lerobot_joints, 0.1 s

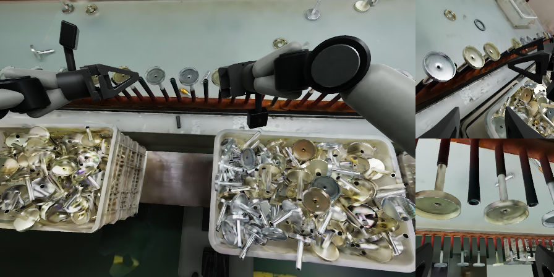R joints -56 42 -51 -105 -74 -44 -46, 576 -51 259, 55 20 -81, -27 96 6, 87. L joints -15 77 -4 -115 99 42 -30, 536 204 319, 46 -82 -33, -53 -55 65, 37. Torso joints 706. Base. Camera 290 -9 651, 30 8 -95, 7 -100 -7
{"right_j1.pos": -56.2, "right_j2.pos": 42.0, "right_j3.pos": -50.5, "right_j4.pos": -105.3, "right_j5.pos": -73.9, "right_j6.pos": -43.7, "right_j7.pos": -46.2, "right_grip.pos": 97, "left_j1.pos": -15.2, "left_j2.pos": 76.8, "left_j3.pos": -4.2, "left_j4.pos": -115.1, "left_j5.pos": 99.5, "left_j6.pos": 41.8, "left_j7.pos": -29.8, "left_grip.pos": 41, "t1.pos": 706.0, "forward.pos": 0.0, "left.pos": 0.0, "turn_left.pos": 0.0}

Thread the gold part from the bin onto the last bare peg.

{"right_j1.pos": -56.3, "right_j2.pos": 43.9, "right_j3.pos": -50.6, "right_j4.pos": -106.9, "right_j5.pos": -73.3, "right_j6.pos": -43.5, "right_j7.pos": -46.2, "right_grip.pos": 98, "left_j1.pos": -15.2, "left_j2.pos": 76.8, "left_j3.pos": -4.2, "left_j4.pos": -115.1, "left_j5.pos": 99.5, "left_j6.pos": 41.8, "left_j7.pos": -29.8, "left_grip.pos": 42, "t1.pos": 706.0, "forward.pos": 0.0, "left.pos": 0.0, "turn_left.pos": 0.0}
